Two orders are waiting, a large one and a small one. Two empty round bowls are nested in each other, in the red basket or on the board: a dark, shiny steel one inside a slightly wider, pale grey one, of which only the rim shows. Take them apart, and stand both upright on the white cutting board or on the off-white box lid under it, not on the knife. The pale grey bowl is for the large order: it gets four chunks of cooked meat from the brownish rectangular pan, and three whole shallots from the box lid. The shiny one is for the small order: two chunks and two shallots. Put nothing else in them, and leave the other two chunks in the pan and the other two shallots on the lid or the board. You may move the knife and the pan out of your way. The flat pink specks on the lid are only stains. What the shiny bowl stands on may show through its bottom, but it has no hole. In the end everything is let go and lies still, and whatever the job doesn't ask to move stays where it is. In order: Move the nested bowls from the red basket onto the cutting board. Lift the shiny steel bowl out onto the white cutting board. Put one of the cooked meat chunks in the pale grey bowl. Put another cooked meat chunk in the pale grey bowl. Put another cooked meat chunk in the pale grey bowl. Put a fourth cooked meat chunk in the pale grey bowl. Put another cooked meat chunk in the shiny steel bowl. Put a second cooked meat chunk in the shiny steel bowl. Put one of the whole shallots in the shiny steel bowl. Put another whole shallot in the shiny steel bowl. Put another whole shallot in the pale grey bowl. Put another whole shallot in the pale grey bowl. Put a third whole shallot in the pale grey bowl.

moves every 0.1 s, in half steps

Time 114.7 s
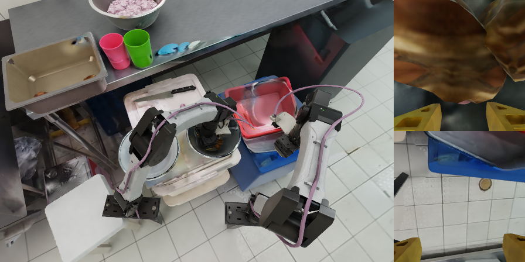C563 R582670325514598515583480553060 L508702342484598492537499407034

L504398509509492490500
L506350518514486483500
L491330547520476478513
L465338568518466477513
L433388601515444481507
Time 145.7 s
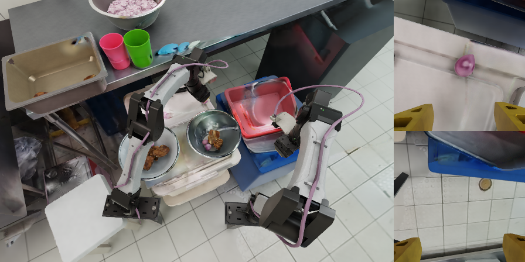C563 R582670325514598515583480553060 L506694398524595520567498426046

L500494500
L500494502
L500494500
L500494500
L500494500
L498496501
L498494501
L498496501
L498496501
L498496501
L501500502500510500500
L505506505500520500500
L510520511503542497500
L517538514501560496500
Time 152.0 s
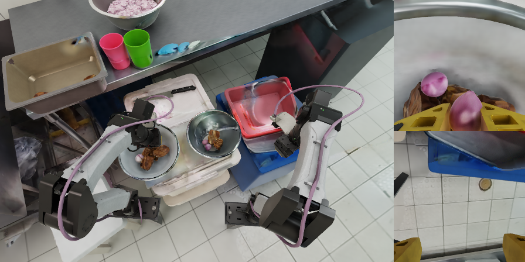C563 R582670325514598515583480553060 L461692339513596525599485503019

L493528531516482500490
L494524525514486501490
L493512521512488503490
L490504514511490505490
L489500512509492504514
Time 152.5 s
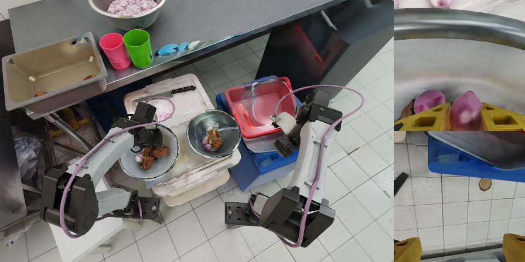C563 R582670325514598515583480553060 L461696341514595529599484506019

L487502509507492504512
L486502507507492504510
L486502505505492505500
L487500503505494505500
L491496504505494503500
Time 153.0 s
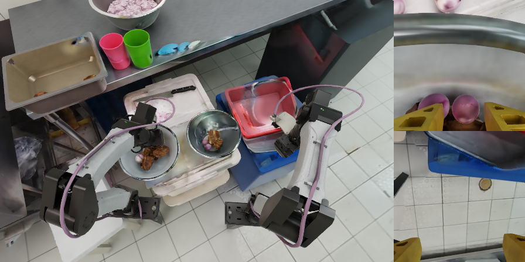C563 R582670325514598515583480553060 L460697342511594531599486508030

L495496503
L498496501
hold
hold
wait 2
L499480498
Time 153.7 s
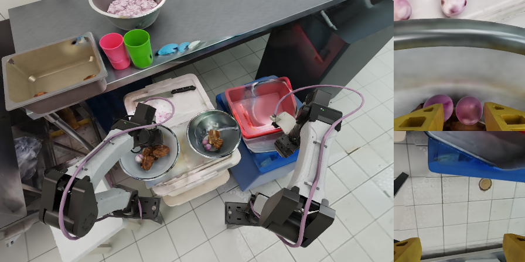C563 R582670325514598515583480553060 L460696342510594533599486509030

L497460495
L486412490
L476370490
L436362491498502500529
L401382483492506500529
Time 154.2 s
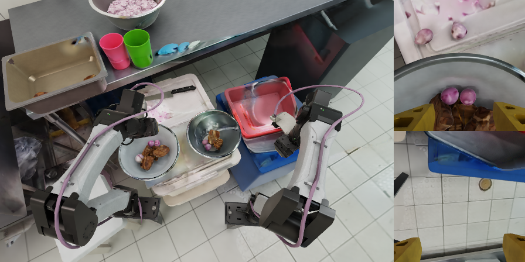C563 R582670325514598515583480553060 L453675345510591540598484513051

L387428475485510503516
L399454474483518502500
L437476479484524498500
L464486487489524495500
L492492492493522494500
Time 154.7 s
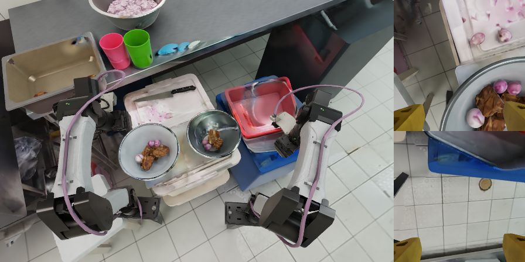C563 R582670325514598515583480553060 L432667343506594535598488516060

L507494496495518495500
L513494499497514495500
L512494503499512496500
L510494502499508496500
L509492504499508496500
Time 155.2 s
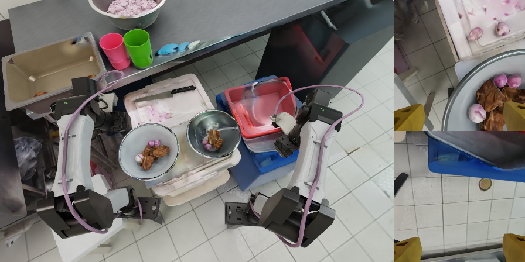C563 R582670325514598515583480553060 L433666342509594533599487511060

L507494504499506496500
L506498501
hold
hold
hold
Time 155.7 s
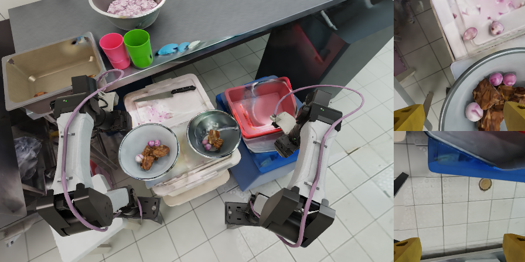C563 R582670325514598515583480553060 L434666343511594532599485508060

hold
hold
hold
hold
hold
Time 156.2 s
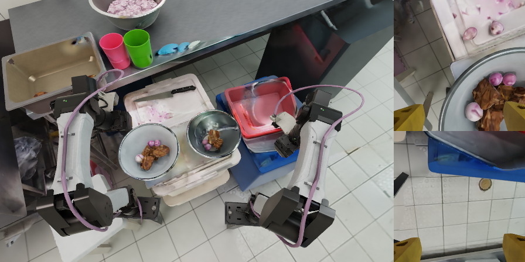C563 R582670325514598515583480553060 L434666342511594532599485508060

hold
hold
hold
hold
hold
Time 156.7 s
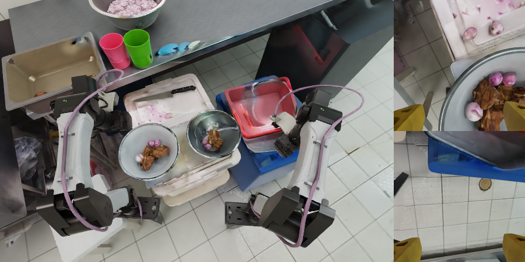C563 R582670325514598515583480553060 L434666342511594532599485508060

done
